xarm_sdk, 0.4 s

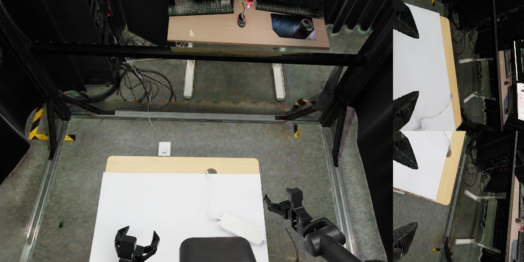R 472 -324 149, 76 23 -61, 29 -96 -1, 95. L 279 234 275, 82 -12 -56, -16 -99 -3, 95. Camera 22 42 1494, 49 -1 -87, 1 -100 1
right.set_servo_cartesian([471.7, -323.9, 149.1, -179.3, -52.6, 16.1])
right.set_gripper_position(850)
left.set_servo_cartesian([278.8, 233.7, 275.3, -177.1, -55.7, -11.8])
left.set_gripper_position(850)

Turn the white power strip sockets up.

right.set_servo_cartesian([438.3, -300.4, 138.0, -181.4, -49.0, 27.6])
